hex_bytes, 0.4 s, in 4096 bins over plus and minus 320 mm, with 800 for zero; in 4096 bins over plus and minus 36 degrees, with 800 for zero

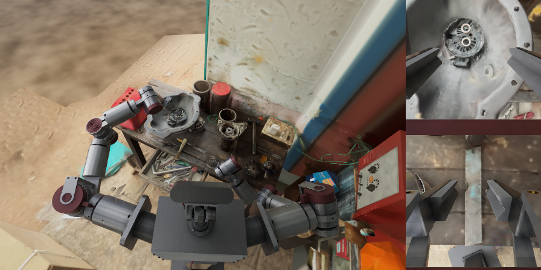R 182 1185 571, 24 83 50, 91 -1 -42, 39. L -150 956 809, 22 87 43, 89 0 -46, 82. Camera 1208, 2 83 56, 100 -2 0

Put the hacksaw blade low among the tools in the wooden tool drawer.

7F58058158088238039EB800800800800800800013
